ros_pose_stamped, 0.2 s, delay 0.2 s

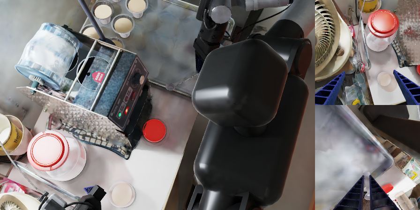R 171 -294 71, -4 40 -92, -71 63 31, 13. L 352 322 314, 58 -15 -80, -25 -97 0, 103. Camera 139 238 1221, 11 -28 -95, -93 -36 0
right_pose: {position: {x: 0.1706, y: -0.2942, z: 0.0709}, orientation: {x: -0.381, y: 0.902, z: 0.196, w: 0.058}}
right_gripper: {position: 0.0133}
left_pose: {position: {x: 0.3520, y: 0.3224, z: 0.3136}, orientation: {x: 0.942, y: -0.120, z: 0.313, w: 0.039}}
left_gripper: {position: 0.1034}

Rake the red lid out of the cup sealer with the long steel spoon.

right_pose: {position: {x: 0.1867, y: -0.3396, z: 0.0563}, orientation: {x: -0.403, y: 0.899, z: 0.141, w: 0.100}}
right_gripper: {position: 0.0000}
